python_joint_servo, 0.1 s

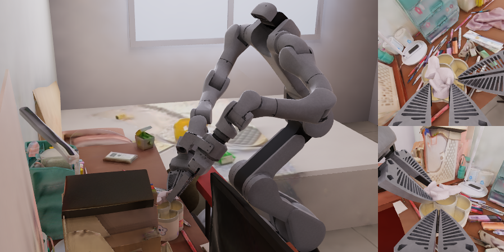R joints -10 21 -64 -43 31 -16 -7, 582 413 95, 57 70 -43, 77 -63 0, 2. L joints 50 65 -4 -103 -12 49 -45, 594 470 126, 61 -8 -79, -56 -75 -35, 42. Camera 988 1681 835, -33 -88 -34, -94 35 0
right.servo_j([-0.173, 0.364, -1.113, -0.756, 0.535, -0.283, -0.119])
right.gripper.move(0.002)
left.servo_j([0.869, 1.126, -0.075, -1.797, -0.202, 0.847, -0.778])
left.gripper.move(0.042)

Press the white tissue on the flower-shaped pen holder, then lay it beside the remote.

right.servo_j([-0.175, 0.353, -1.111, -0.787, 0.537, -0.306, -0.124])
right.gripper.move(0.003)
left.servo_j([0.855, 1.150, -0.090, -1.815, -0.213, 0.877, -0.801])
left.gripper.move(0.039)
